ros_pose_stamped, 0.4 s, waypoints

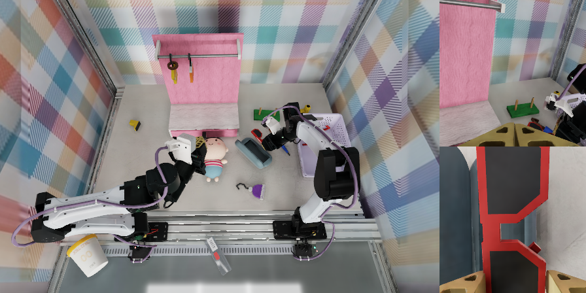R 340 -207 97, 20 41 -89, 63 -75 -20, 33. L 192 54 373, 90 -44 -3, -43 -89 16, 0. Camera -161 1 954, 50 0 -87, -1 -100 -1
right_pose: {position: {x: 0.3399, y: -0.2073, z: 0.0969}, orientation: {x: -0.920, y: -0.314, z: -0.165, w: 0.164}}
right_gripper: {position: 0.0332}
left_pose: {position: {x: 0.1921, y: 0.0544, z: 0.3731}, orientation: {x: 0.710, y: -0.103, z: 0.664, w: 0.211}}
left_gripper: {position: 0.0000}

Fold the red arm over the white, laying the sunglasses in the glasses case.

right_pose: {position: {x: 0.3312, y: -0.2007, z: 0.0730}, orientation: {x: -0.923, y: -0.318, z: -0.127, w: 0.173}}
right_gripper: {position: 0.0000}
left_pose: {position: {x: 0.1921, y: 0.0544, z: 0.3729}, orientation: {x: 0.710, y: -0.103, z: 0.664, w: 0.211}}
